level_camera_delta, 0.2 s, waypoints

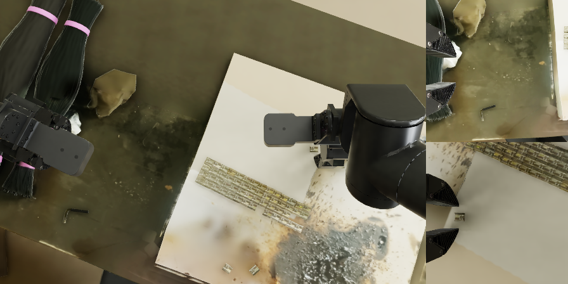R 202 929 132, 0 100 0, 0 0 100, 31. L -262 827 122, 8 100 -3, -44 0 -90, 36. Camera 977, 0 99 15, 100 0 0

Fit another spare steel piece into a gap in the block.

R502510498500499499491 L500500500500500500501
